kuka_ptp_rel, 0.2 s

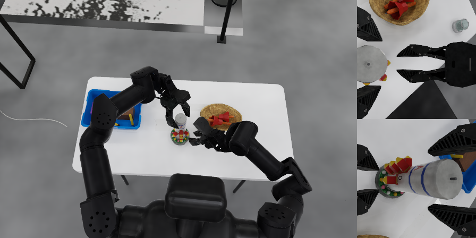R joints -40 -36 44 -118 -66 75 -11, 441 -14 152, 32 47 -82, 83 -56 0, 33. L joints -98 25 -114 -62 42 -8 -76, 486 50 227, -28 -40 -87, -82 57 0, 77. Camera -26 35 1298, 44 3 -90, 9 -100 1

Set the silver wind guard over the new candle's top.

R: PTP_REL {A1 -0.25, A2 -0.16, A3 0.36, A4 0.08, A5 -0.34, A6 -0.29, A7 -0.22}
R: GRIP(34.4)
L: GRIP(78.2)
